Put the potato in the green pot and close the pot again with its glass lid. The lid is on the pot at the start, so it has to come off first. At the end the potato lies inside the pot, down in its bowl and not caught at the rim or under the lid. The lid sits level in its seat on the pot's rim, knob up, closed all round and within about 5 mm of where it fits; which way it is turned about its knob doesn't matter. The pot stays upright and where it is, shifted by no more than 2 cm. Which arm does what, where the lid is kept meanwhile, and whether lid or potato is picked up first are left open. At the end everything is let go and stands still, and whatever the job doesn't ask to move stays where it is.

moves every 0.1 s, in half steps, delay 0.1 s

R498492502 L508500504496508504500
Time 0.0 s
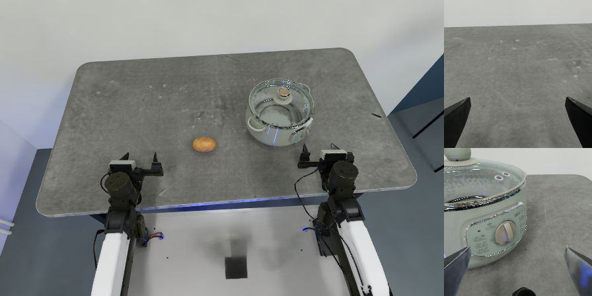C558 R578680364498525597600502502089 L431683355500527596600501500088

R496484506496498500500 L517502511492514508500
R495470510494498500500 L527494518489524513500
R493458514496496498500 L533482524489530519500
R491452516494496498500 L537482526489534519500
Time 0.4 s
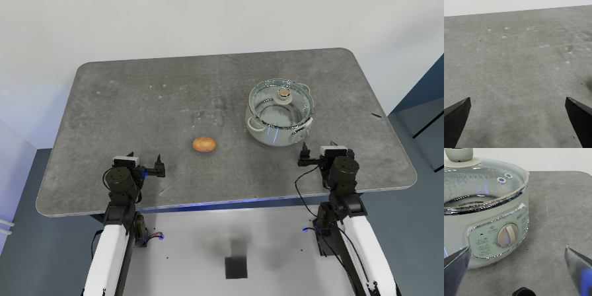C558 R577677365497530595600502503089 L434686357508537593599504490088

R489450517492494498500 L537486526489534519500
R487450519490494497500 L539490526487536519500
R485456521488494497500 L537490526487536521500
R483458523488494497500 L537492524487536521500
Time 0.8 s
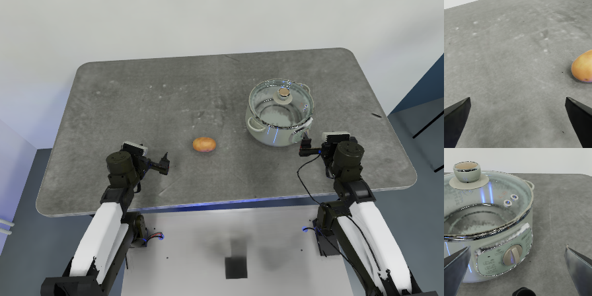C558 R575668369494535594600501506089 L441685361522548585594513468088

R485460523486494497500 L537496522485534519500
R482462527486494497500 L537498520483534519500
R480466529486492497500 L537498520483534519500
R478470531484492497500 L537498520483536519500
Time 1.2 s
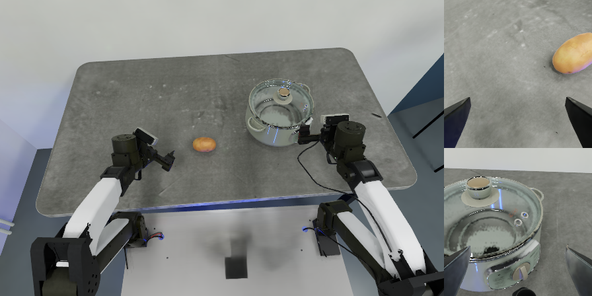C558 R572659374490543590599500511089 L447685366532561572583519447088

R476472535484492497500 L537500520481536519500
R474478537484492497500 L537502518481534519500
R472484539484492497500 L535502516481534519500
R472490541484492497500 L533502516481534519500
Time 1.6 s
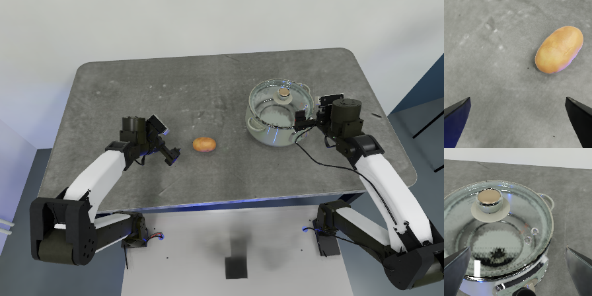C558 R567654381487552585599500515089 L454685370538573556567520428088

R470494540486492497500 L533502518481534519500
R470500540486492497500 L533504516481534519500
R470502542486492497500 L531504516481534519500
R470508544486494497500 L531504516479534519500
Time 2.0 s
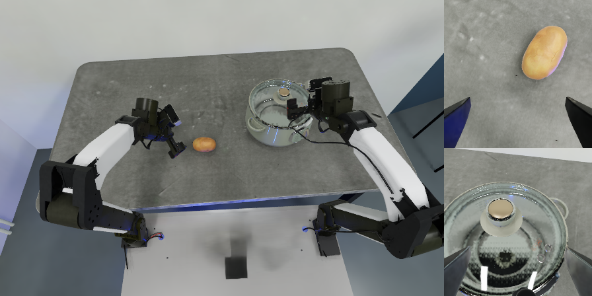C558 R561653389484560579598499520089 L461685375539583538548517414088

R470510542488494497500 L531506516479534519500
R474512539488494497500 L527506512479532519500
R478512535490494497500 L524506507481530517500
R483512525492496500500 L518504505485524513500
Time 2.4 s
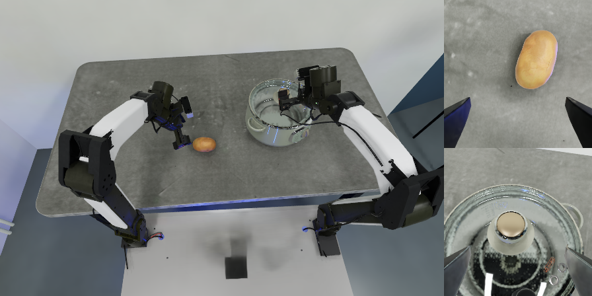C558 R556655397483566573597499524089 L467685379535591520528511404088

R485510519494496500500 L516504503485520511500
R487508515 L514504505487518511500
R489508513496498500500 L512504503487516509500
R491506514 L510504501489514509500
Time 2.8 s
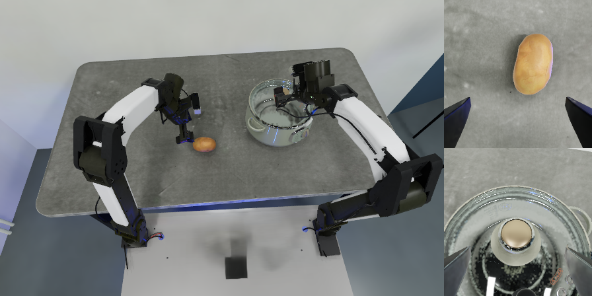C558 R554656401482569570597499526089 L470686381531595510515505401088

R493504510 L506504500492510506500
R493506510496498500500 L508504500492510506500
R493506512 L510502503490512507500
R493506510 L510502501490512507500
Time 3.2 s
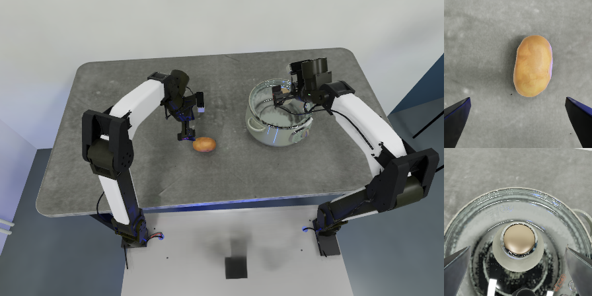C558 R552657402481569570596499526089 L472686382527596504509502400088

R496506506 L504504496492508504500
R498504504 L498504496496504502500
R498504504 L498504498
R498502504 L498502498
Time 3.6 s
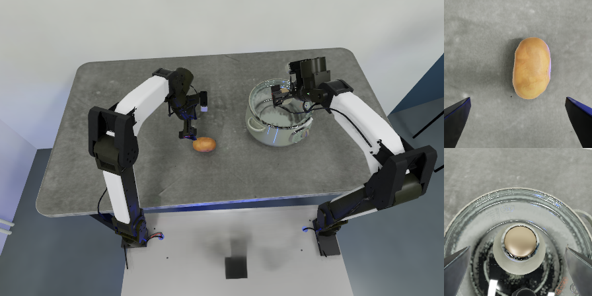C558 R552657403481570569596500527089 L473686383525597501504500400088

R498502504
L498502498
hold
hold
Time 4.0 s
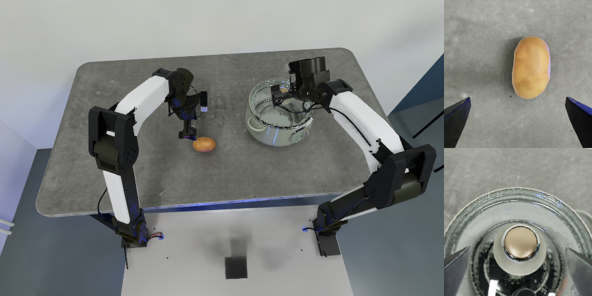C558 R552658403481570569596500527089 L473686382525597500504499400088

hold
hold
hold
R502512506500500500492 L512514493500504508500
R501524510500500500492 L523528485499510518500
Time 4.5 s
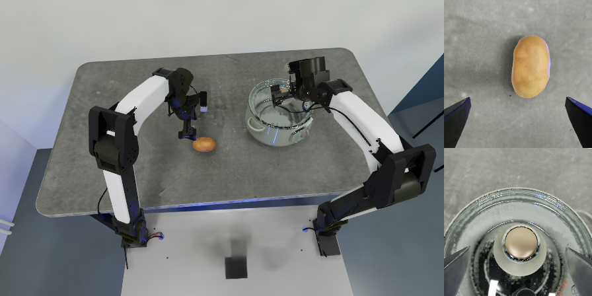C558 R552658403481570569596500527087 L473686382524597500504499400088

R501538516498500500487 L529548480501514526500
R501542522500500500491 L529558480500514528500
R499532522502500500492 L519570489501508518500
R497522518502500500496 L510576499502500508500
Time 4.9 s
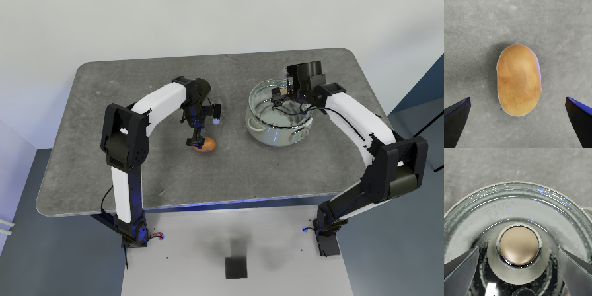C558 R552665406481571568596500527072 L479695378510599497493497400088

R497512512 L504554504
R497512510 L506536504
R497514510 L506530504
R500510506500500500460 L502522500502500502460
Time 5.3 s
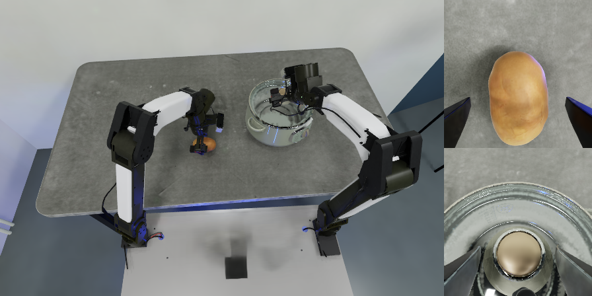C558 R551667409481570568596500527070 L479705378509600497494498400088

R500504502500500500460 L500510500502500502460
R500502500500498500460 L500502500502500502460
R500504498500498500460 L500502500502498500460
R500504498500500500460 L500502500502498500460
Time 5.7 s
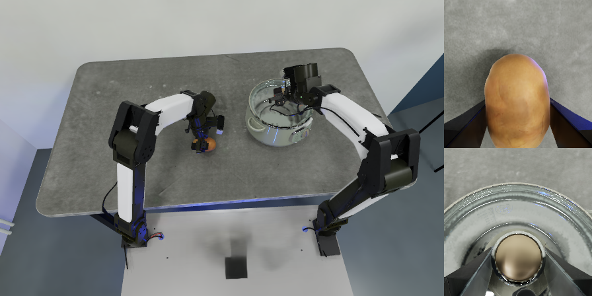C558 R551668409481570569596500527045 L479707378508600497493498400051

R500504498498500500460 L500500500502498500460
L500500500500500502460
R500496498500500500490 L500474500502494496490
R500488498502500500490 L502446500505488488490
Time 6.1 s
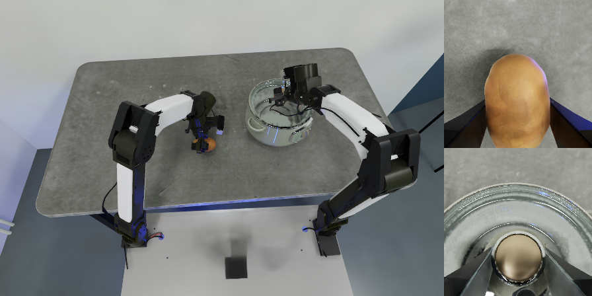C558 R551668409481570569596500527045 L479707378508600498494498400051

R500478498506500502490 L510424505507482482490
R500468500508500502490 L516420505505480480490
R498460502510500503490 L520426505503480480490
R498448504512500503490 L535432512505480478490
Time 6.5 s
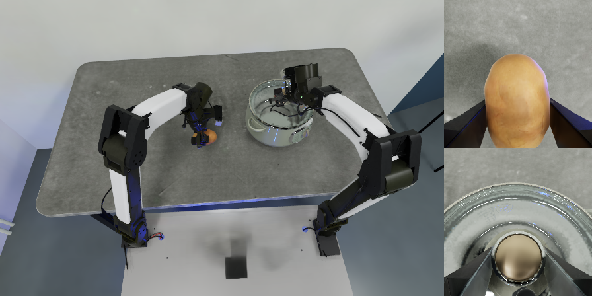C558 R551668409481570568596500527045 L481695379517599504504503400051

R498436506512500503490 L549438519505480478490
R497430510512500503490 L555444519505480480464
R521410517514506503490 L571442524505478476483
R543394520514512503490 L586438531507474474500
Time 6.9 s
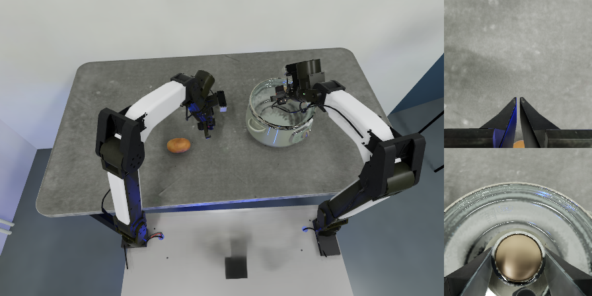C558 R552663407481572567596500527045 L489683383528595511518506402001

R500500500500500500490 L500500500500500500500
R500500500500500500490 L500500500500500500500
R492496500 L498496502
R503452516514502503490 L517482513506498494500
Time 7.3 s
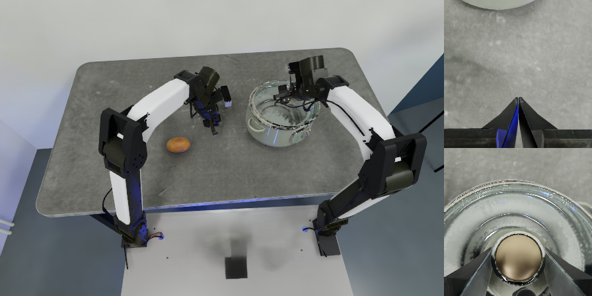C558 R554664405482577562597502526045 L494680384530594513523506403000

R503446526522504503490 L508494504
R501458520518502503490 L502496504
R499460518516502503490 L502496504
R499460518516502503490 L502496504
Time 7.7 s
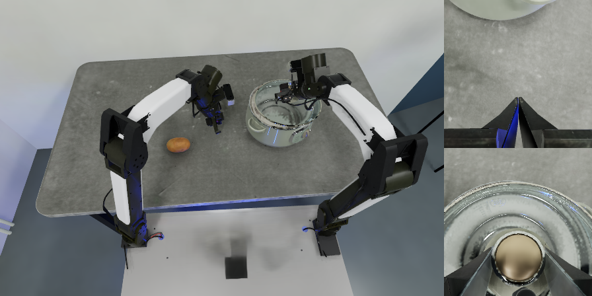C558 R555662406483576563597501525045 L496679384532594514523507403000

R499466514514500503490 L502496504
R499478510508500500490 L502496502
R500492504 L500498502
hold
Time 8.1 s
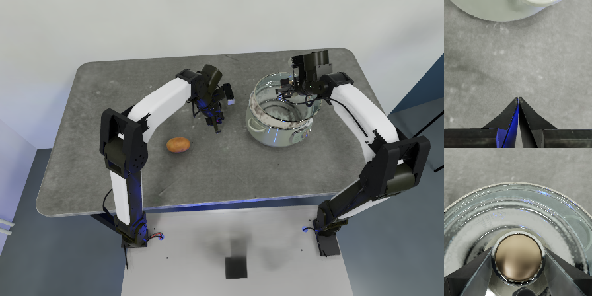C558 R555658408482571568597501525045 L496679385532594515523507403000

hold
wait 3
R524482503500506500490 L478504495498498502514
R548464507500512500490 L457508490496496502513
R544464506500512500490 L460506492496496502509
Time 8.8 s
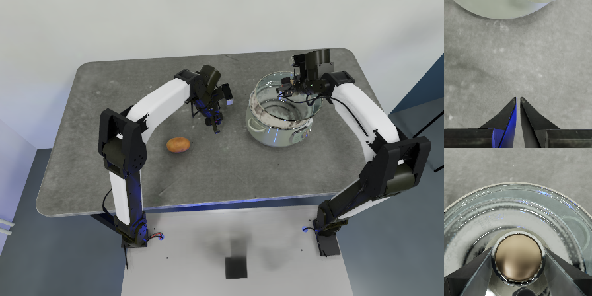C558 R557656409483572568597501523045 L493680384532594514525506403007

R544466504500512500490 L453506487496498504523
R546466501498512500490 L441510481494500504522
R554460503498514500490 L429512482494498504512
R558456505498516500490 L429512482496498504524
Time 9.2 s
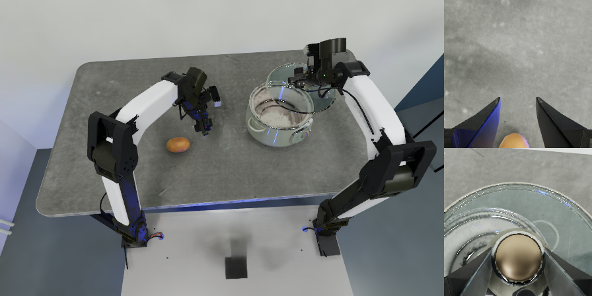C558 R566648410489571570599501515045 L483681382530595512528504404033

R558458505498516500490 L429514478494498506523
R556462503498516500490 L431512480494498506513
R552466503498514500490 L435512480494498504523
R544470502498512500490 L443510481494498504522
